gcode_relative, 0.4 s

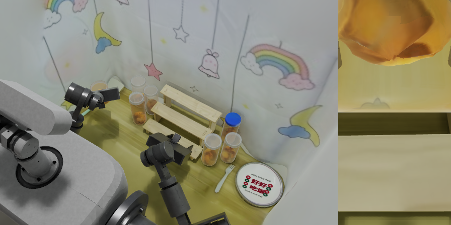R 484 -59 58, 71 -3 -70, -4 -100 0, 94. L 453 334 185, 50 50 -70, -71 71 0, 74. Camera -69 -349 1176, 49 31 -82, 52 -85 -1

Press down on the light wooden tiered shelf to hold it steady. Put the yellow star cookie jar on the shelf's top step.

T2 G91 G1 X2.6 Y-5.2 Z26.2 A-0.1 B-0.1 C-0.1 S63.4
